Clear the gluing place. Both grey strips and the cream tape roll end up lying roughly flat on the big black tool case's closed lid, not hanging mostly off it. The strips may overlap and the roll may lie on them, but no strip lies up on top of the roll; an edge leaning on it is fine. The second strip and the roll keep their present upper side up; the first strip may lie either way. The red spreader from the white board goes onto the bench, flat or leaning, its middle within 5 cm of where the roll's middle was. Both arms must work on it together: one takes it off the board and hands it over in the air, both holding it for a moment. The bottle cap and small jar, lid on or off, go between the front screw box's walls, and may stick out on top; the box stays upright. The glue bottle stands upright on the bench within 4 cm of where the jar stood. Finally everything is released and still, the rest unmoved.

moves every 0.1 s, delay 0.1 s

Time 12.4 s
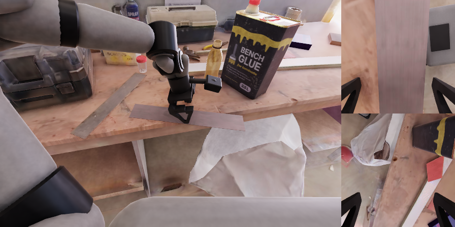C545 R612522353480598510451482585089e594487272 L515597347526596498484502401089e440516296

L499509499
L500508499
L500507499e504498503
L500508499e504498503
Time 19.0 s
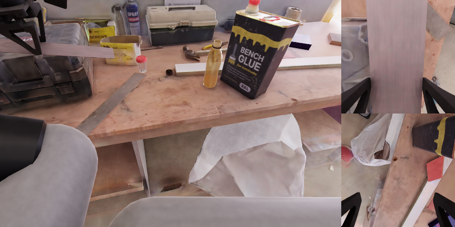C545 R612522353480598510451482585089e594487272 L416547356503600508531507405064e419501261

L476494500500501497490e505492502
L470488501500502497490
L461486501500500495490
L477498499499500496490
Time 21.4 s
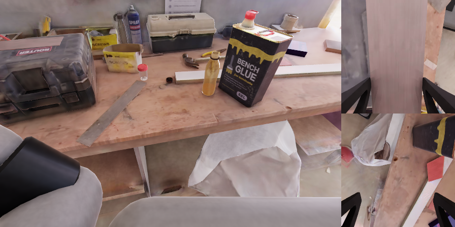C546 R612535351480598509451482585089e593489270 L384550352524597507527500404064e426509277

Re501504499
hold
R499498501
hold
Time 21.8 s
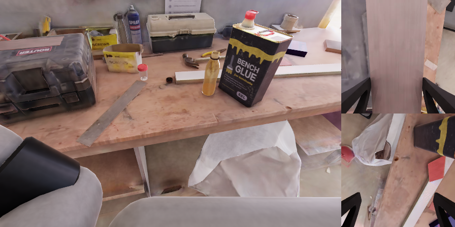C546 R612536351481598509451483585089e593489270 L384550352524597507527501404064e426509278

B505500500
B510500501
B515499502
B518499502
B519499502
B519499502
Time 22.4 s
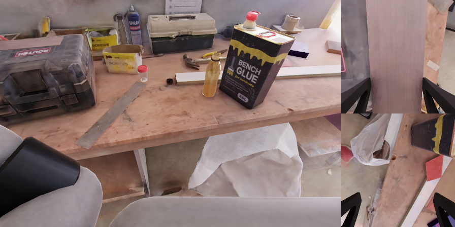C546 R615533350481598509452482586089e595487269 L387547354524597507526501403064e428507279

B519500503
B519500503
B520500503
B520500502
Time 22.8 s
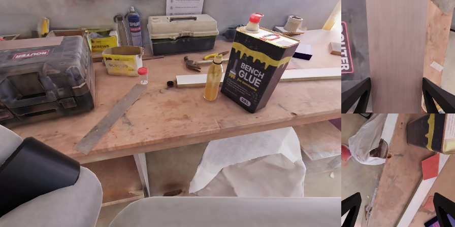C546 R613536352481598509451482586089e593489271 L384550354524597507526501404064e426510279

B520500502
B520500502
B519500502
B519500503
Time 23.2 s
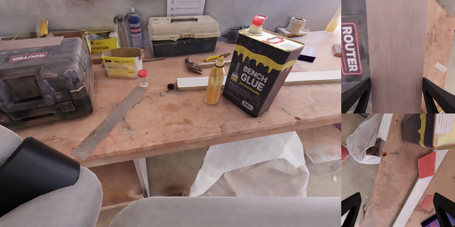C545 R612531355480598509451482585089e593484274 L384545357524597507527501404064e426505282

B519500503
B519500502
B519501502
B519501502
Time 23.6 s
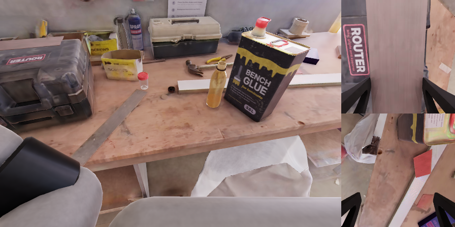C546 R613532352480598509451482586089e593485271 L384546354524597507526501404064e426505279

B519501503
B520500503
B520500503
B520500502
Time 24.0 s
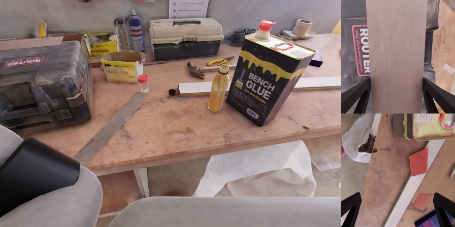C546 R609533352481598509452482586089e589487271 L381547356524597507525501403064e422507281

B520500502
B519501502
B519501503
B519501503
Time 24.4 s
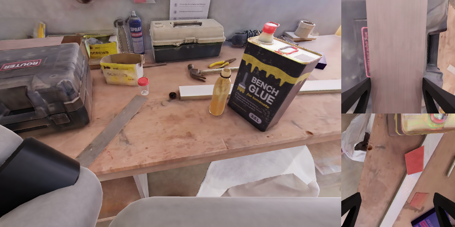C546 R612534353480598509451482586089e592487272 L384548355524597507526501404064e425507280

B519500502
B519500502
B520500502
B520500503
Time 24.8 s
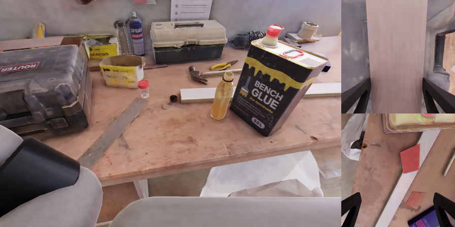C546 R610532351481598509453482586089e589486270 L382547357524597507525501403064e423506281

B520501503
B520501502
B519501502
B519500502
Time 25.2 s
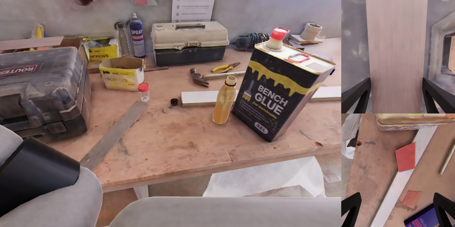C546 R611532352481598509452482586089e591485271 L383546355524597507526501403064e424505280

B519500503
B519500503
B520500503
B520501502
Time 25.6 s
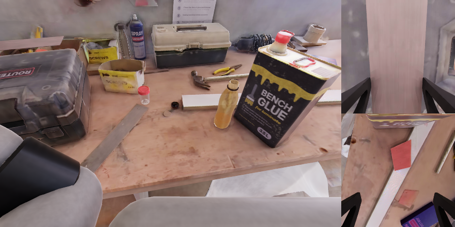C545 R612534355480598509451482585089e593487274 L384548356524597508527501404064e426507281

B520501502
B520501502
B519500503
B519500503
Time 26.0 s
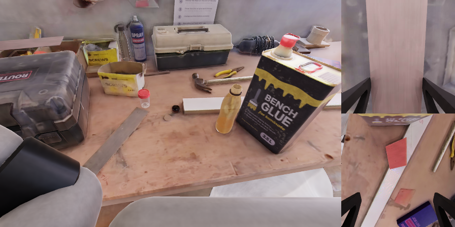C546 R610533353481598509452482586089e590486272 L382547357524597507526501403064e423506282

B519500503
B519500502
B515501501
B510501501
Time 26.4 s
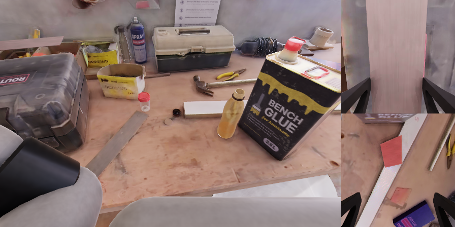C545 R614532347481598509452482586089e594486266 L386547350524597507526501403064e427506274

B505501501
hold
hold
hold
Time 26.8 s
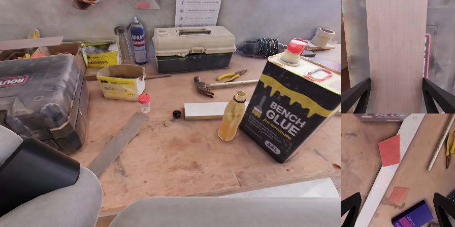C545 R614532347481598509452482586089e594486266 L386547349524597507526501403064e427505274

L500514501503498503490
L500526502506497506490
L502519501505498505490
L502508503502501501490
L500506504499503499490
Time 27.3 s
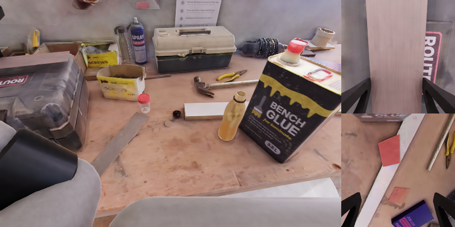C545 R614532347481598509452482586089e594486266 L385557349521597512530505405064e428502271

L500511502497503498490
L499516498496501498490
L500512499498501498490
L502506501
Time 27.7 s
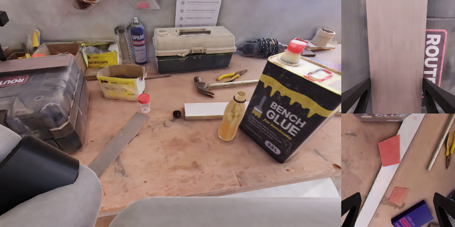C545 R614532347481598509452482586089e594486266 L385561349522597508527502404064e427505273

L502504501499501499490
L501505501
L500507500
L500506500499501499490
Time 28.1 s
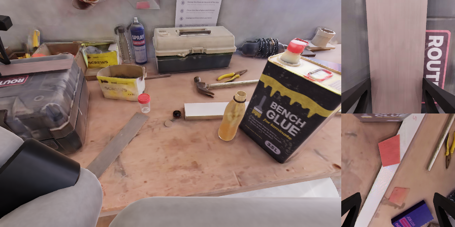C545 R614532347481598509452482586089e594486266 L385564349523597507527500404064e426507274

L501503501
L501501501500501499514
L501499500500500500513
L501499500500500500512
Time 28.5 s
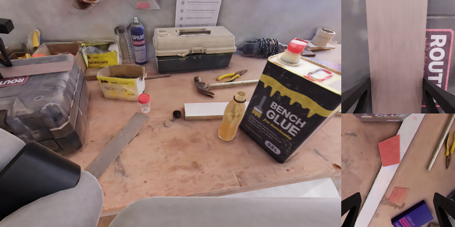C545 R614532347481598509452482586089e594486266 L385565350524597506526500403069e426509275

L500497501
L501498501
hold
L500498500
hold
L500498501
L500498501
hold
L500490500501502502500
L500480500502505503500
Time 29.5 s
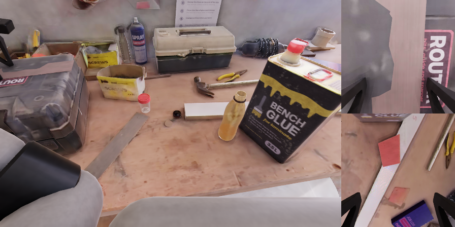C545 R614532347481598509452482586089e594486266 L385565350524597506525500403075e426508274

L505478498504511506500
L508485494504516509500
L515488493505517509500
L519487492504517509500
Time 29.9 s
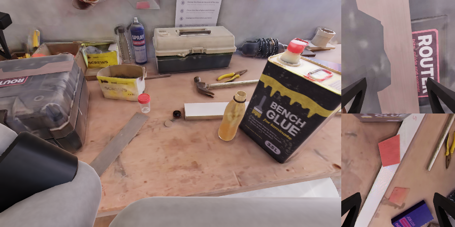C545 R614532347481598509452482586089e594486266 L388560348517598508509507401075e428502271

L524486490504518510500
L526486490503519510500
L530488488502519509510
L531489487502518508510e512475477
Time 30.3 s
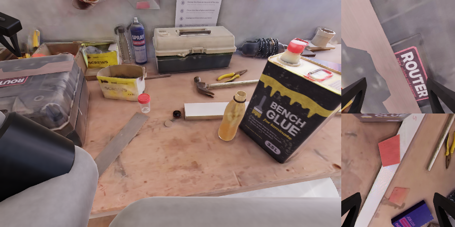C545 R614532347481598509452482586089e594486266 L398556344507599510482511402077e434490266

L532492486501518508506e508478473
L533492488502518507500
L522494493501511504500
L522495493500511505500
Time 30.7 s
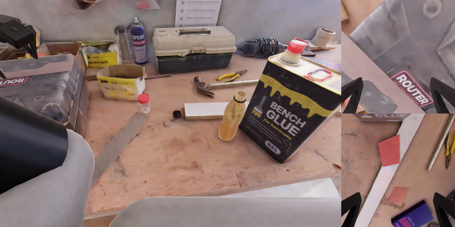C545 R614532347481598509452482586089e594486266 L410555338500600510459509409085e438482257

L527497490500515507500e501491480
L524497492500513505500e496495481
L522496494501512504500
L526501490499515506500
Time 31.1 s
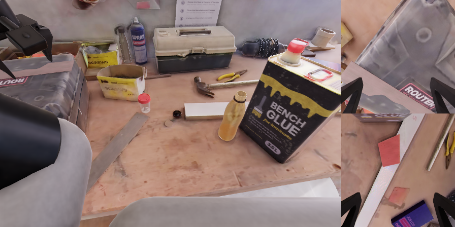C545 R614532347481598509452482586089e594486266 L419554335494599510443505418085e440479251

L524501492499512503500
L521500493499512504500
L526503491499516506500e497498489
L523503493499512503500e495500491
